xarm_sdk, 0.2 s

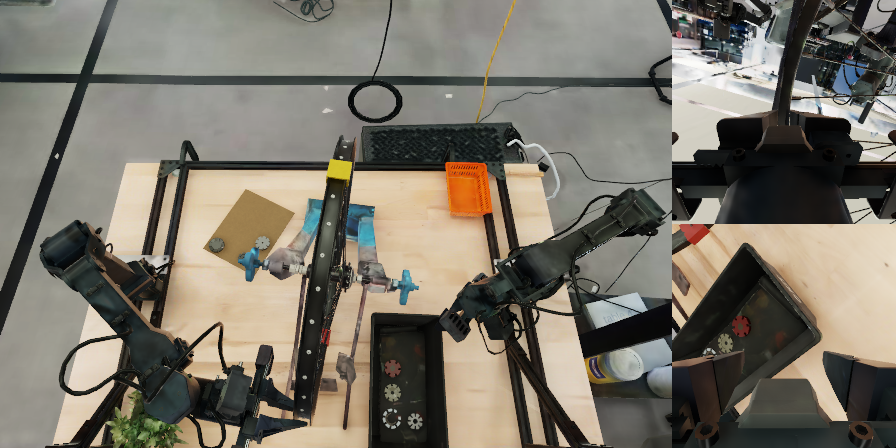R -98 -247 148, -16 44 -89, 65 -63 -43, 65. L -291 43 349, -16 -99 -1, 96 -15 -24, 11. Camera -290 -5 1033, 42 0 -91, 0 -100 1
right.set_servo_cartesian([-97.9, -247.0, 148.5, -154.3, -10.7, 40.9])
right.set_gripper_position(696)
left.set_servo_cartesian([-290.9, 43.5, 349.2, -92.9, 76.4, 168.1])
left.set_gripper_position(116)

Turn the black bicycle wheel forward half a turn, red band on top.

right.set_servo_cartesian([-39.5, -243.5, 156.1, -145.1, -10.6, 29.0])
right.set_gripper_position(699)
left.set_servo_cartesian([-261.1, 40.8, 416.6, -91.4, 59.6, 169.2])
left.set_gripper_position(87)
